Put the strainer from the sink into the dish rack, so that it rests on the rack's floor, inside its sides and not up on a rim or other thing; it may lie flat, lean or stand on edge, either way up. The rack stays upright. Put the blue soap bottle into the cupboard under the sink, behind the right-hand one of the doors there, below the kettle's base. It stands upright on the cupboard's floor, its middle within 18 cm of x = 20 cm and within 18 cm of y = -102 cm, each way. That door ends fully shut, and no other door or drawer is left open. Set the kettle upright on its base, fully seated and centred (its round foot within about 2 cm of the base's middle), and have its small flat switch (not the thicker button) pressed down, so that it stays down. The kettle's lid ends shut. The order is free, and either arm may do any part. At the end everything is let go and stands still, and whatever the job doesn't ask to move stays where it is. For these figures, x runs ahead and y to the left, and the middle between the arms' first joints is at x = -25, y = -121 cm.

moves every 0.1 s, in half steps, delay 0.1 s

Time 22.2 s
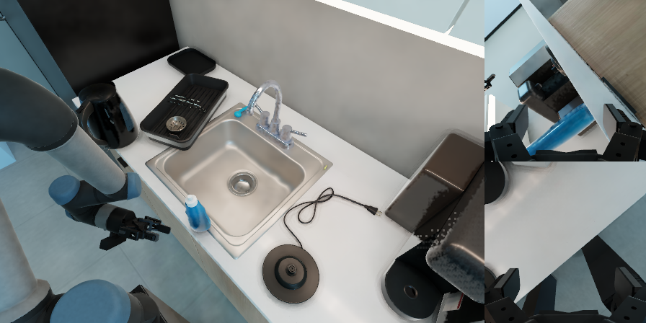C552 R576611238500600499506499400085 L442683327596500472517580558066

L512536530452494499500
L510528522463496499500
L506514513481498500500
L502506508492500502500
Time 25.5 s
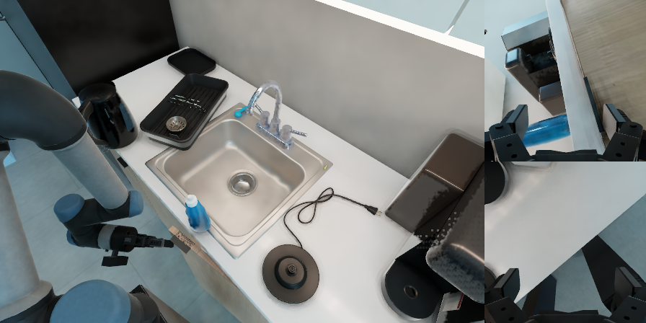C552 R576611238500600499506499400085 L444688321599492486512594533066

hold
hold
hold
L496506500502500501500
L491514499504500500500
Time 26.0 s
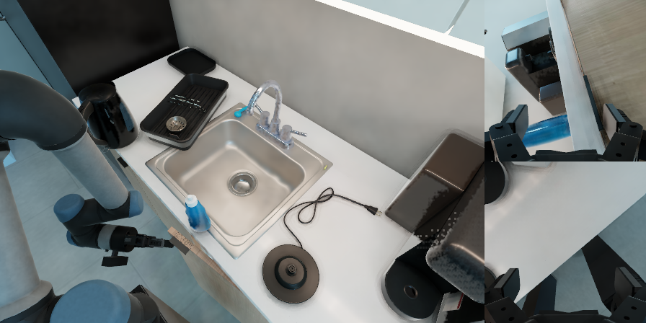C552 R576611238500600499506499400085 L444688321599492486512594533066

L466518503516500500500
L444516509529502498500
L448518518549502496500
L471520522561500494500
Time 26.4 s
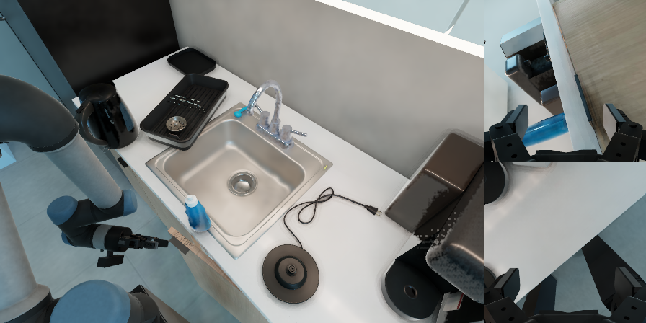C552 R576611238500600499506499400085 L438691322599494484512589544066

L494524526572498492500
L500524528578498490500
L503526530581498489500
L503528530580498491500
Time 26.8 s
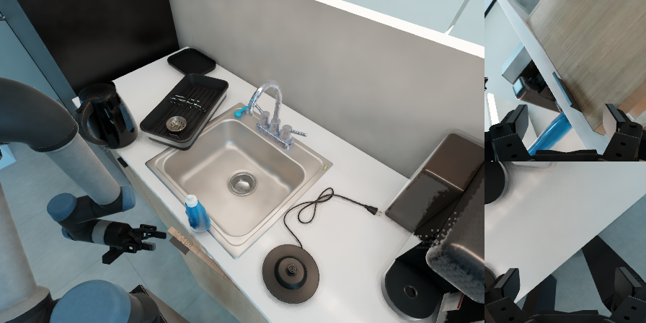C552 R576611238500600499506499400085 L436694327598496483516560578066

L503526530575498491495
L503526527572498492495
L511520521561498492494
L519518516550498494500
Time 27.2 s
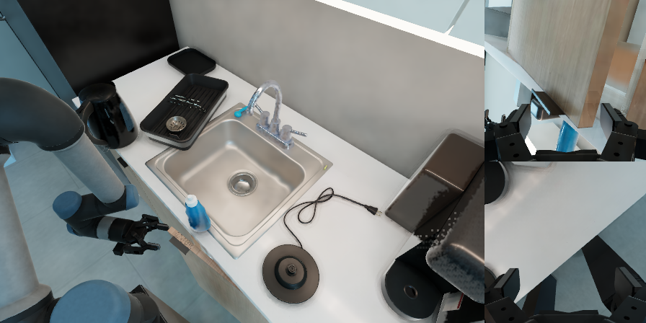C552 R576611238500600499506499400085 L436699331599499483517517597061

L536510505527500497500
L547506495513500498500
L540502479
L522500471
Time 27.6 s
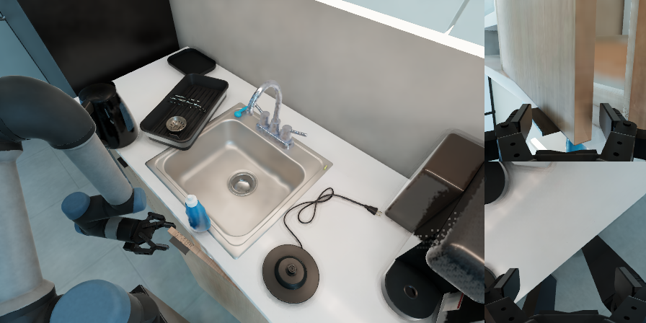C552 R576611238500600499506499400085 L443700332599500483517500599060

L490500454500500500487
L468500444500502500487
L452500437500504500481
L448500435500506500493
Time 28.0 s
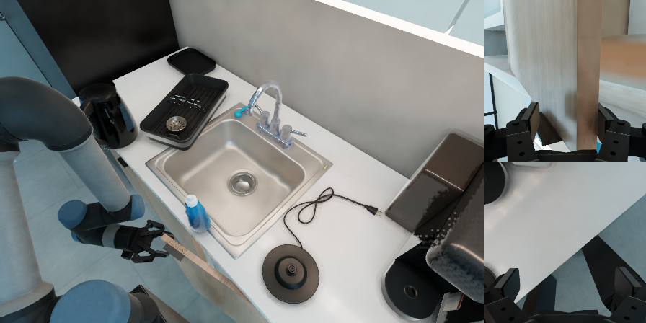C552 R576611238500600499506499400085 L441700324598500483517500598047

L451500434500506500491
L455500434500508500500
L463500441499506502500
L468500448499506502500
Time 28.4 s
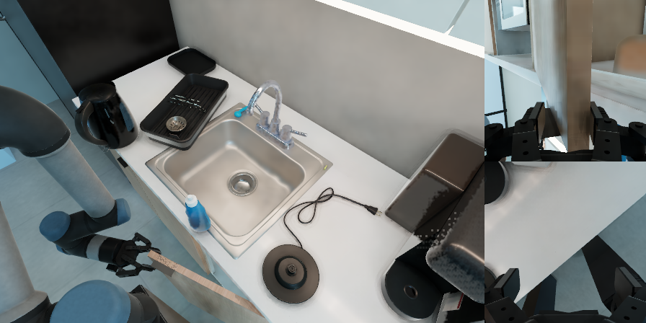C552 R576611238500600499506499400085 L432700312598500478522500598038

L481500470
L492500486
hold
hold
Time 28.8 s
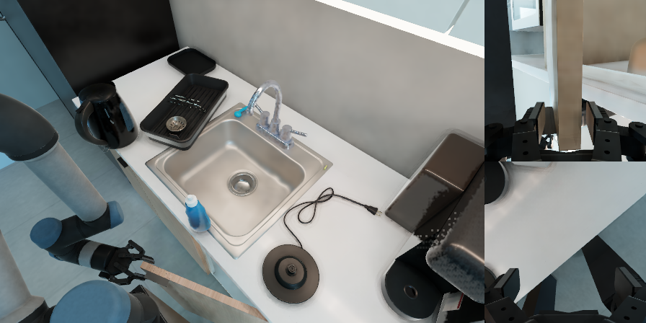C552 R576611238500600499506499400085 L429700307597500477523500597038

hold
hold
hold
L483496506
L465490512
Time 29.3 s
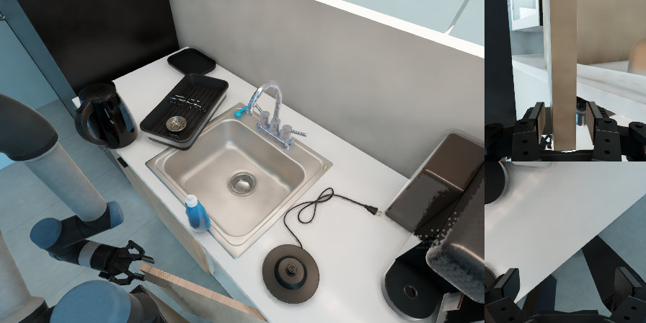C552 R576611238500600499506499400085 L429700307597500477523500597038

L440480523
L428472527
L453440540500490500500
L486414547500482500500
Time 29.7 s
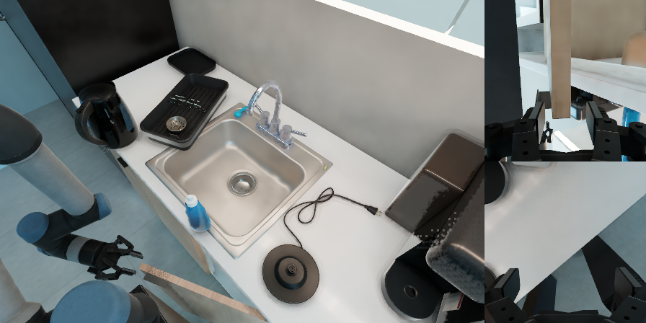C552 R576611238500600499506499400085 L419696311597500477523501597038

L523392555500476500500
L536390556502476501500
L556404551502476501508
L567422549502478501508
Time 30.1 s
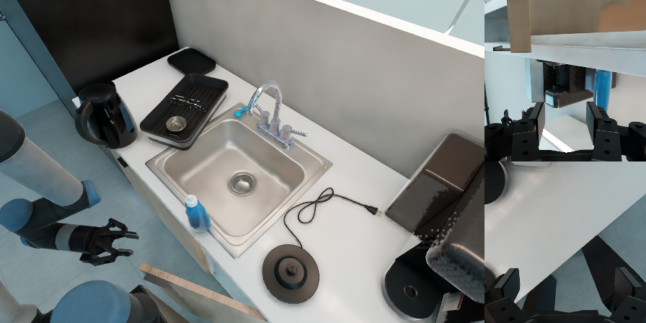C552 R576611238500600499506499400085 L422678320600500491509500600038

L575444542500482500517
L579452540500484500510
L566466530500488500514
L551474523500490500505
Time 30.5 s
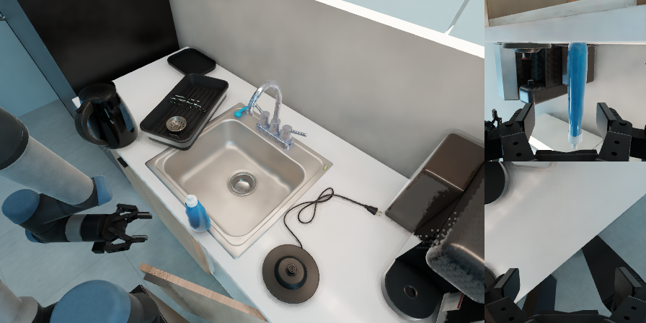C552 R576611238500600499506499400085 L435668327600500503497500600055

L525486513500496500505
L513494505
hold
hold
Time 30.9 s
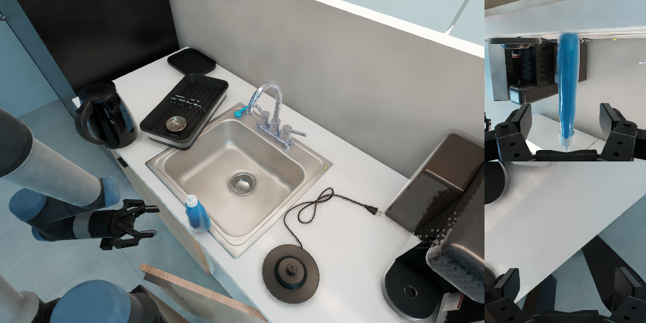C552 R576611238500600499506499400085 L440665330600500506494500600060

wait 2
L520510502500496500500
L540522503500494500500
L564534505498492499500
L573538506498492499500
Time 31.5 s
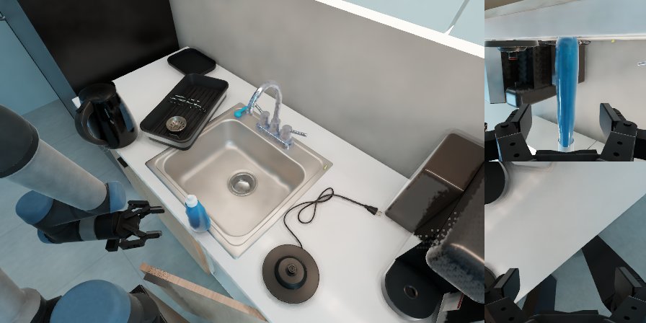C552 R576611238500600499506499400085 L446668330600500509491500600060

L571532505
L561522503
L553514505
L553512505
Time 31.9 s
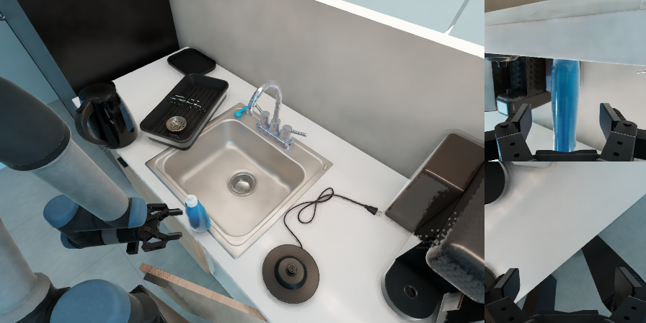C552 R576611238500600499506499400085 L456673331599500511489500599060

L545508503
L537504501
L530502501
L528502503
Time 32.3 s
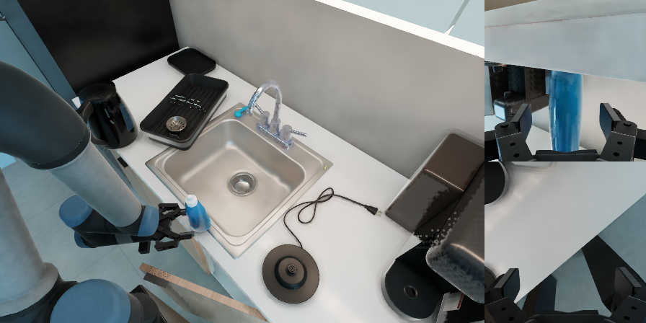C552 R576611238500600499506499400085 L464674332599500511489500599060

L518502501
L507500500
L501500498500500500460
L503500499500500500460
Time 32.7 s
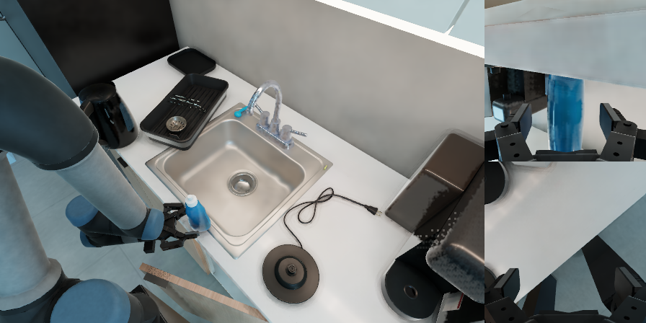C552 R576611238500600499506499400085 L467674332599500511489500599059

L503502499500500500460
L501502498500500500460
L498502499500500500469
L498500499500500500469
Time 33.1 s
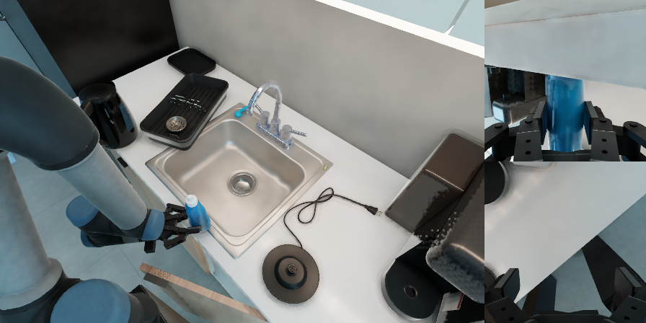C552 R576611238500600499506499400085 L467674332599500511489500599031

L498502499500500500469
L500502500
hold
hold
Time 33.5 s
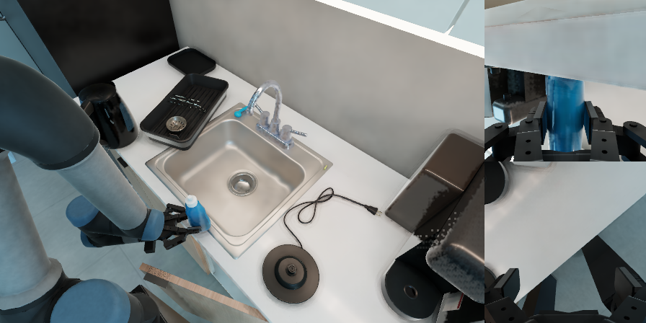C552 R576611238500600499506499400085 L467674332599500511489500599031

hold
L492488498
L483476497
L455474494
L430480493
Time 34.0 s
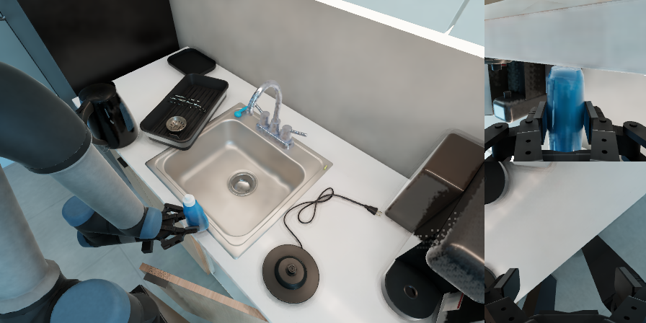C552 R576611238500600499506499400085 L465672332599500511489500599031

L401490495500502500490
L392494499500506500490
L373510511500514500490
L361522520503520499490
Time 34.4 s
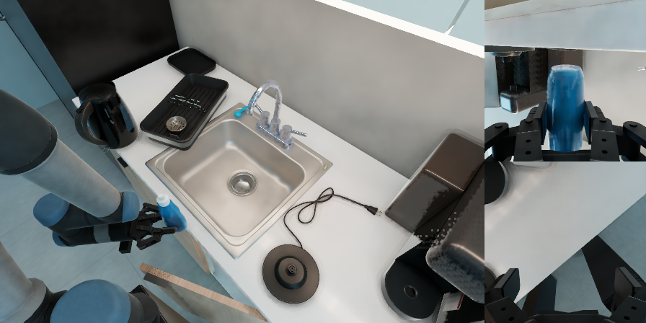C552 R576611238500600499506499400085 L448670331600500509491501600031

L355548526502524501490
L362562525502524501490
L396602522500520500490
L424628518500514500490
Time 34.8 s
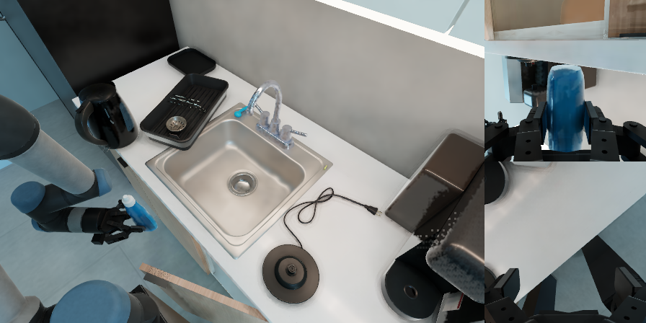C552 R576611238500600499506499400085 L424679335600500494506500600031

L465656512500508500490
L483662509
L499666506
L499666506
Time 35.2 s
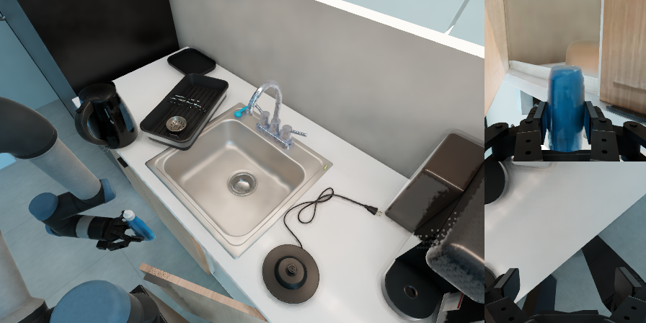C552 R576611238500600499506499400085 L417706337599500489511500599031

L499666506
L499666509500502500490
L499664509
L499666509
